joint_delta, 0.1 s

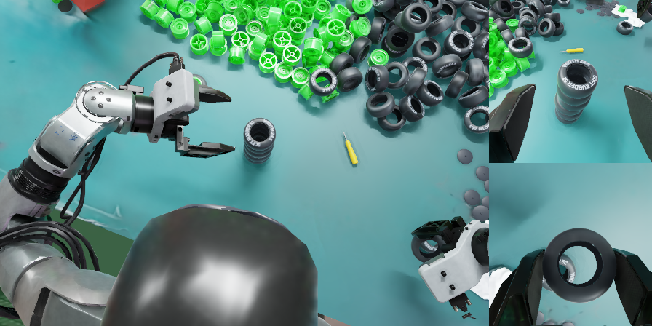R joints 1 -80 -1 7 -9 -57 68, 154 -272 87, -5 29 -96, 72 67 17, 48. L joints -34 58 -11 -20 -46 40 -53, 264 61 168, 19 -89 -41, -96 -25 9, 71. Camera 96 2 722, 21 4 -98, 19 -98 0

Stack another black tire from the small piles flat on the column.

R480475526424587620540490 L584542574489469499505501
